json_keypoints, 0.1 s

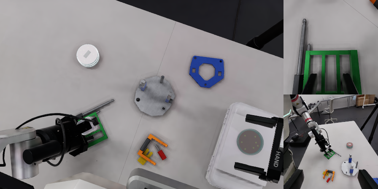R 242 -175 396, -7 94 -33, 99 2 -14, 88. L 151 202 19, 40 -39 -83, -70 -72 0, 40. Camera 165 19 1067, 15 5 -99, 33 -94 0
{"right": {"points": [250.1, -287.4, 435.7, 188.6, -175.6, 403.4, 295.5, -173.6, 387.7]}, "left": {"points": [102.9, 249.5, 118.2, 130.1, 181.0, 18.9, 171.6, 223.7, 18.7]}}

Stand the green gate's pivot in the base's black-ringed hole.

{"left": {"points": [102.9, 248.5, 117.7, 132.0, 181.4, 18.6, 170.1, 220.7, 18.3]}}
